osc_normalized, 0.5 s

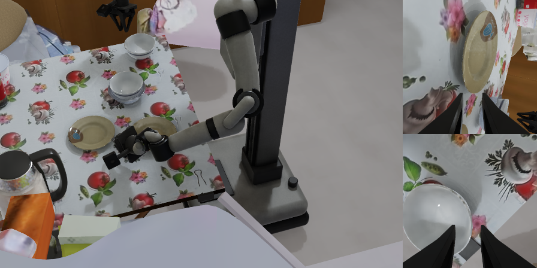R 368 -318 110, 7 33 -94, 59 -77 -22, 26. L 508 182 59, 46 -74 -49, 25 -43 87, 20. Base. Camera 635 1497 1511, -20 -64 -74, -95 30 0

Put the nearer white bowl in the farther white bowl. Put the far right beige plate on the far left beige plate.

[-0.027, -0.061, 0.003, 0.005, 0.000, 0.000, 0.39, 0.086, -0.022, -0.018, -0.033, -0.014, -0.001, 0.55, 0.000, 0.000, 0.000]
